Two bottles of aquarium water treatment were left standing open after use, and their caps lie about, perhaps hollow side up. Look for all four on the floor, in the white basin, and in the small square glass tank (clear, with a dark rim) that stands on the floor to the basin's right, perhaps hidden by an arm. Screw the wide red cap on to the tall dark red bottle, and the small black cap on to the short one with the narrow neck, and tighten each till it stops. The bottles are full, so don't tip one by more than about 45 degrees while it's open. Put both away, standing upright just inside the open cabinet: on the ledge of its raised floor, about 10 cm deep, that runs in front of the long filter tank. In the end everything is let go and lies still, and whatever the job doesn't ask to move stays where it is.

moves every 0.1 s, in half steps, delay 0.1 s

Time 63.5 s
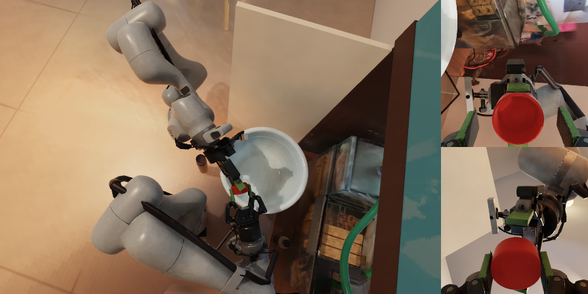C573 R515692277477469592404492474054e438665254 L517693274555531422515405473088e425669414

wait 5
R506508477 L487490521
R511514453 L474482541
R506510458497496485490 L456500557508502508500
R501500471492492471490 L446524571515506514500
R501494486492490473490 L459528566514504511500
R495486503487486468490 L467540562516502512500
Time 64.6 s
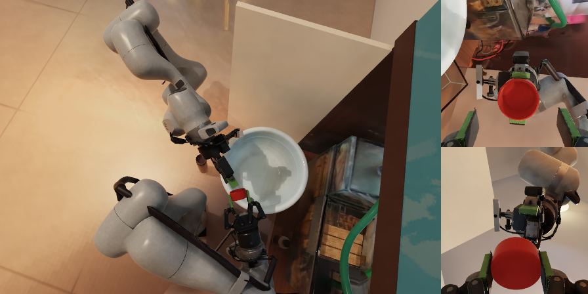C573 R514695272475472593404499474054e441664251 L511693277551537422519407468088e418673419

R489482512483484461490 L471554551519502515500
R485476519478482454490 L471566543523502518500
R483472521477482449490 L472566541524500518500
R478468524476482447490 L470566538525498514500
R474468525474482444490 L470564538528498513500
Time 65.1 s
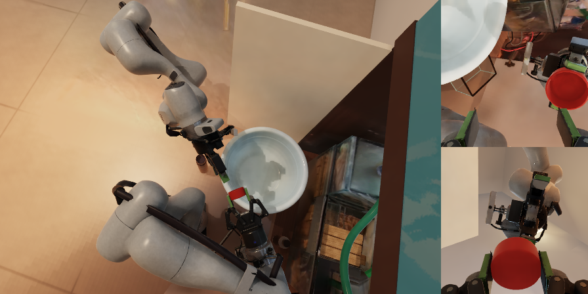C573 R513692273462486592408520465054e442664250 L503704284543554428528416454088e409680424

R472466524474482444490 L469564536528496511500
R472466524474482444490 L467562535529494509500
R474466523474484444490 L467562533530492505500
R476468523474484444490 L465558533528492503500
R480468522475484443490 L465556533529492501500
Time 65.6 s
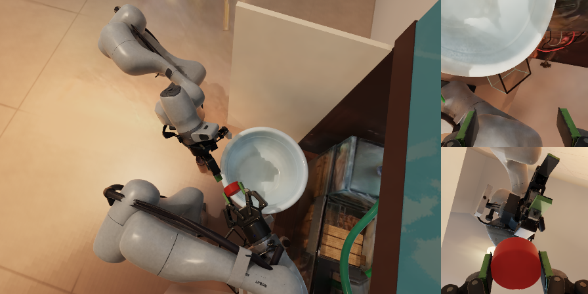C573 R508687276451511586423542451054e438665250 L496718290539571441536430439088e404685424

R482468523477484443490 L463552532529492499500
R484468523477484443490 L463550532530490497500
R486468523477484443490 L462546532530490495500
R489468522477484443490 L462544532529490490500
R491466520479482443490 L462542532529492489500
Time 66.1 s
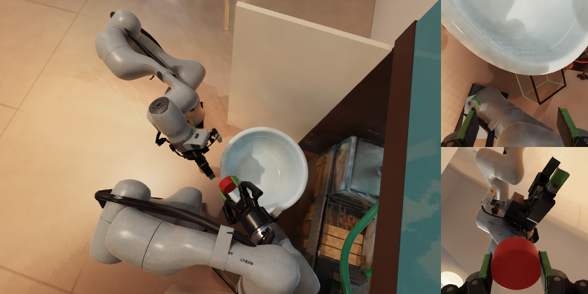C573 R505682278449537577446556437054e433667249 L489731297541582461542445428088e399690423

R493462519479480443490 L461542534530492487500
R498460518480480444490 L459540535530494485500
R505458515480476446490 L458538537529494482500
R511456515482474446490 L456538537530496478500e462558503
R518454512481470448490 L456538539528496476500e461562507
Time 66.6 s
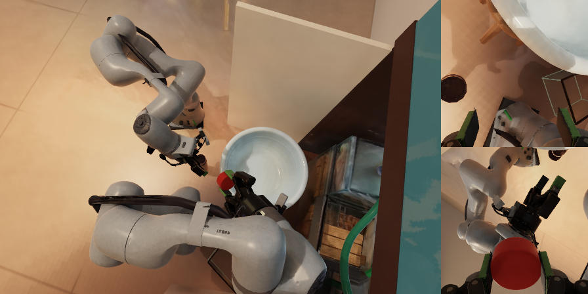C573 R503677280453560565475561425054e431668248 L481743304549586483544459420088e394696422

R526452512483468451490 L455538541529498472500
R535448510484464455490 L456536539530500470500
R543446510484462457490 L452534536530502468500
R551444510485462459490 L450536529528506468500
R555442511485460459490 L447536522529508466500
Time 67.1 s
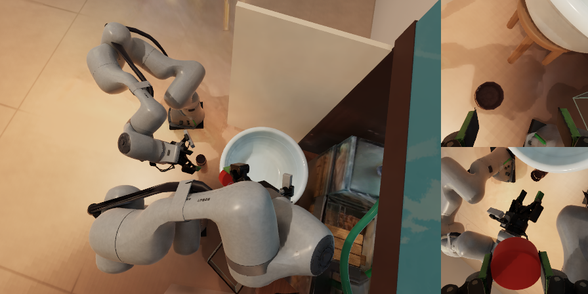C573 R506670280460578548509555417054e434667245 L474753314563578504543470415088e388705423

R555440511485460461490 L447540514529512464500
R551438510485458461490 L449540508529514464500
R549436510485458461490 L452542501528516461500
R545434509485458461490 L457544498528518461500
R543432510484458463490 L464548496526520459500
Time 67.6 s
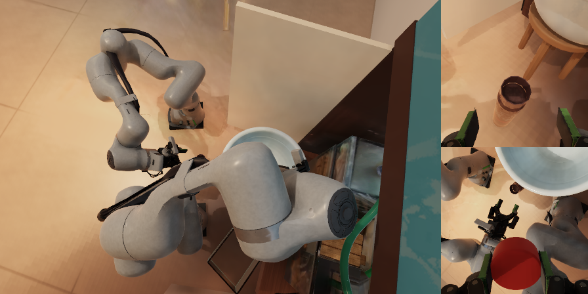C573 R514664280468589532538543418054e445663244 L467763318577561517536479409088e385713423

R543430510484458463490 L469548493526522459500
R542428512484456463490 L474550490527524457500
R542428512484456463490 L476550488527526457500
R530442513490470475490 L481532485520522470500
R527444515491472477490 L481528483517522473500
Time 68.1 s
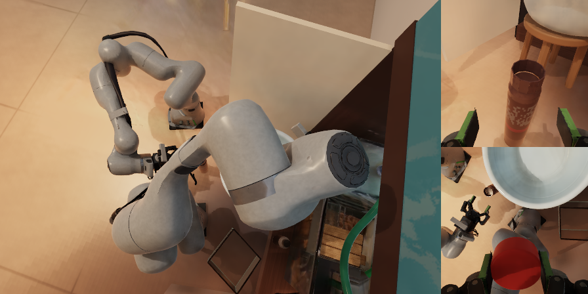C573 R523654280483598514568522431054e457661247 L463777321593533517522488403088e382724424

R526448512491474477490 L482524481516520475500
R524448510491474477490 L480526481516522477500
R515456514494480482490 L478520480512518482500
R511460513495484485490 L480518479510518486500e501524513
R511462513495484485490 L480514479509518488500e502516511
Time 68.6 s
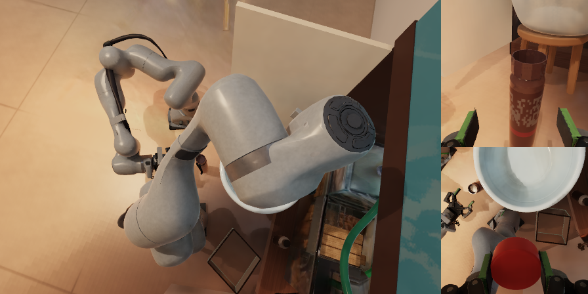C573 R527648280491599506580511440054e465660250 L463782322598516513514494401088e380733426

R510464511497486485490 L480518479509518490500
R509466513497486487490 L480522479510518492500
R507466512497486487490 L480522479510518492500
R507468512497486487490 L481522477510518492500
R507468514497488487490 L479520475508518494500e501508506
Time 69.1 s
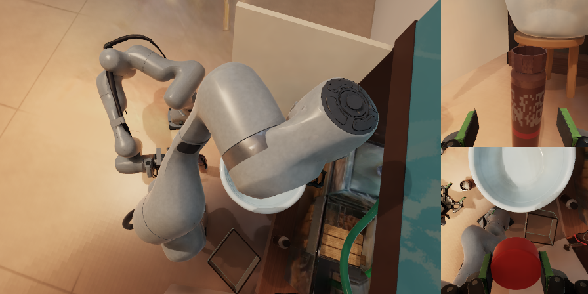C573 R530644280495600502585505447054e471661253 L463785323599506510510497401088e380735426

R503474515499490487490 L480514473505516497500e501504504
R501478515500494490490 L480510473504514501500
R497482512502496492490 L479508475505512505500
R494484509502498492490 L479508475505512505500
R494486509501498494490 L479508475505512505500
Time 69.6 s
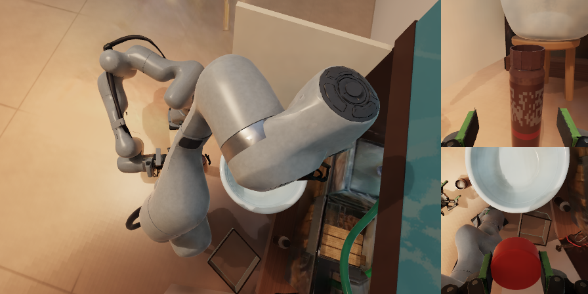C573 R531643281498600500586502450054e475661255 L463787322600501507507498400088e380736426

R494486509501498494490 L482506481505508505500
R494488509501498494490 L486504490505506503500
R496492507 L493500496505504503500
R499498506
L499496504
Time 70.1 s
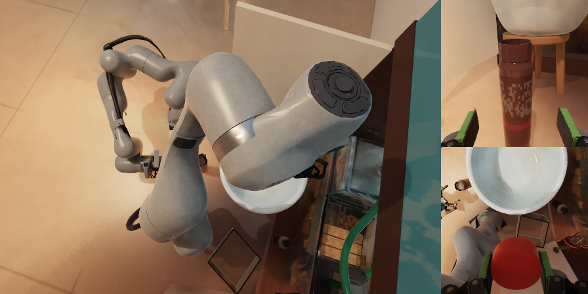C573 R530641281501600501587500451054e475661255 L460788319600503503503500400088e380736426

L499496504
L501496504
L503498505
L505498505
L505500505
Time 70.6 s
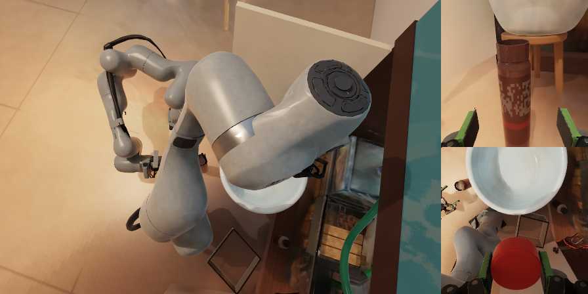C573 R530641282501600501587500451054e475661255 L460787319600503502502501400088e381736427

L505500505
L501502504
hold
L500504502
L500504502
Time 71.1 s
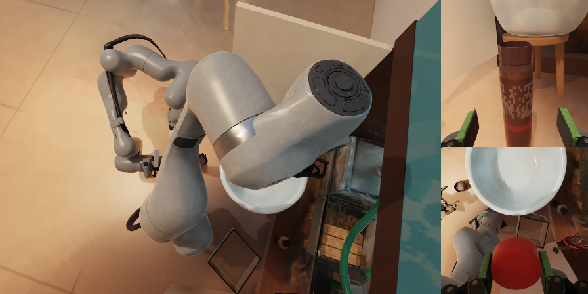C573 R531641282501600501587500451054e475661255 L460787320600503502502500400088e381736427

R496500499 L500504500
R496498499 L500504500
R495498497 L500504500
R495498497 L500504500
R495498497 L500504500
R497498497 L500504502
L500504502
L500504502
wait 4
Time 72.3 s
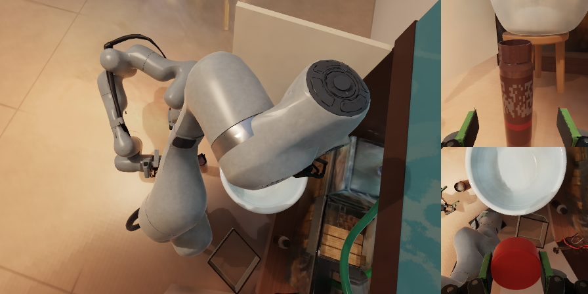C573 R531641282501600501587500451054e475661255 L460787320600504502502501400088e381736427

hold
L531502501
L559504502
L578506502
L563506503
L557508503
L547508501e493500478
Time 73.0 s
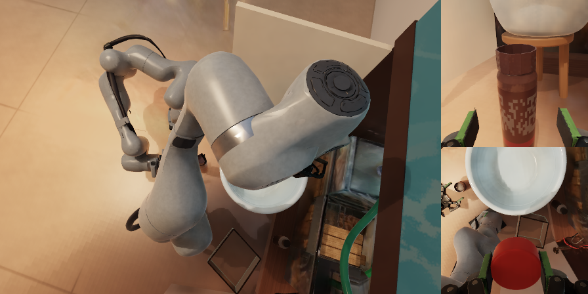C573 R531641282501600501587500451054e475661255 L470787320600505503503500400088e380736427

L543508500e493498476
L539508501
L533508500
L527508500
L522508501
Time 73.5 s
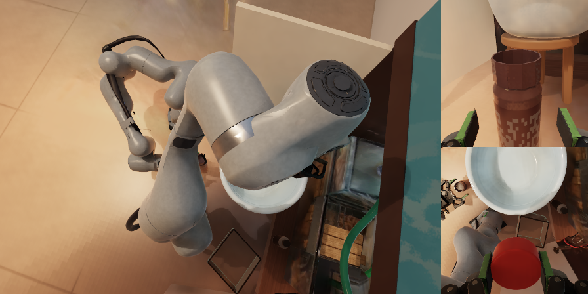C573 R530641282501600501587500451054e475661255 L477788320600505503503500400088e380736425

L520508501
L520508501
L522508501
L516506500e495492478
L511506498e496492481
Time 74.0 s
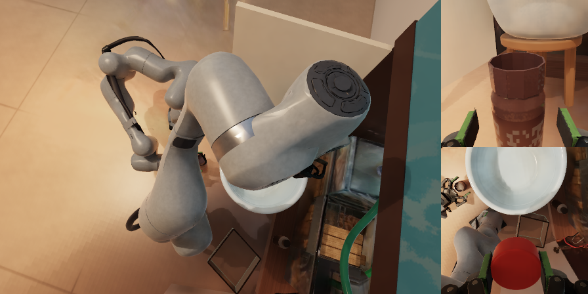C573 R530641282501600501587500450054e475661255 L481788321600505503503500400088e380736423

L506506499
L502506499
L502504499
L502504499
L502502499
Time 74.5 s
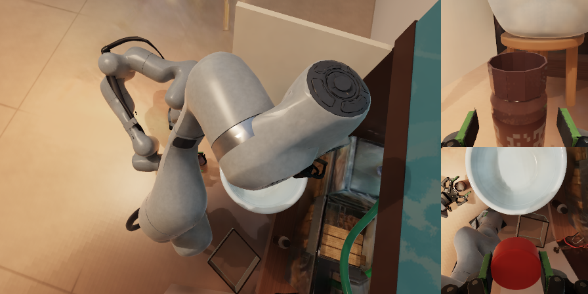C573 R530641282501600501587500450054e475661255 L482788321600506503503501400088e379736423

L500502498
hold
hold
L497500497
L497500497
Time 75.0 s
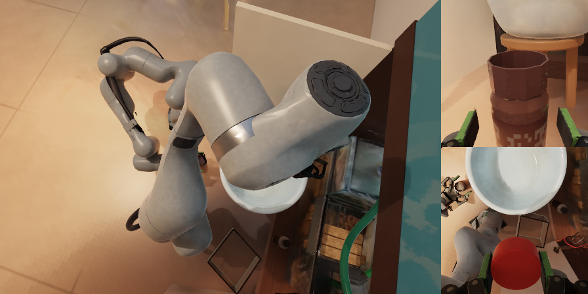C573 R530641282501600501587500450054e475661255 L482789321600504503503501400088e379735422

L497498497
L497498497
L497498497
L499498498
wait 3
L500498498499498498460
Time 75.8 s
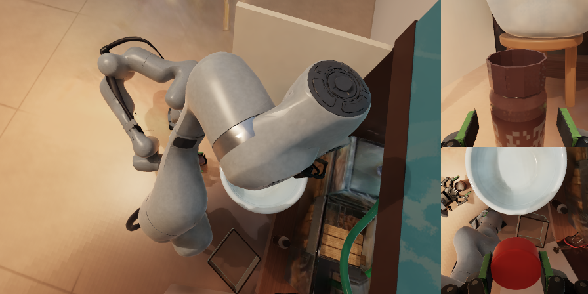C573 R531641282501600501587500451054e475661255 L482789321600504502502501400088e379735422

L500498498499498498460
L500498500499498498460
L500496500500498498460
L500496500500500498460
L500496500500500498460
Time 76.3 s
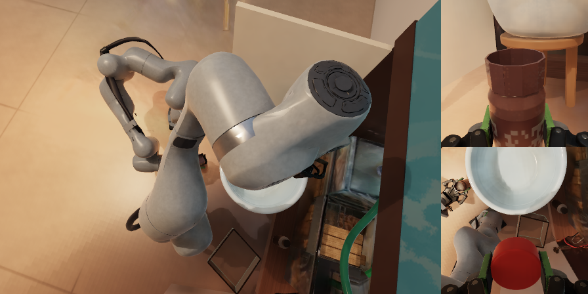C573 R531641282501600501587500451054e475661255 L482789320600504503503500400052e379735421

L500496500500500498460
L500496500500500498460
hold
hold
hold
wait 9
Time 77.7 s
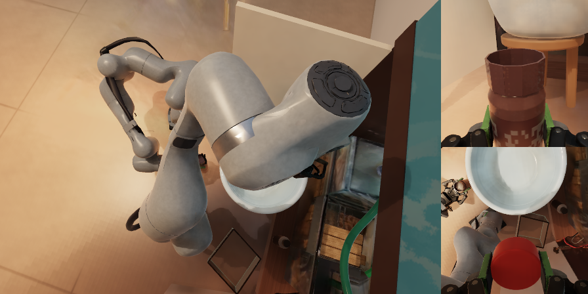C573 R531641282501600501587500451054e475661255 L482789321600504503503500400052e379735421

hold
hold
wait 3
R498506501500498500490 L500470500
R496512501500496498490 L500440500
R496518499500494498490 L500412500
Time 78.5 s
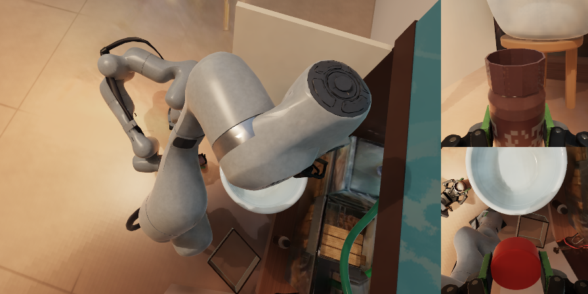C573 R531641282501600501587500451054e475661255 L482788320600503503503501400052e379735422

R494518499500494498490 L503422505
R489518495500494498490 L506420510
R487518495503494497490 L509418513501502504490
R487520495503494497490 L512408511501502506490
R487518495503496497490 L513432513501500506490
